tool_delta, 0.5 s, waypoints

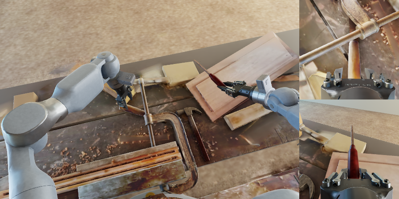R 354 827 520, -50 62 61, 76 -2 64, 29. L -103 888 447, 20 98 -7, -32 0 -95, 56. Camera 965, 0 88 47, 100 0 0

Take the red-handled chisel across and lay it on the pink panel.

R460587486482503514471 L500499499500500500501
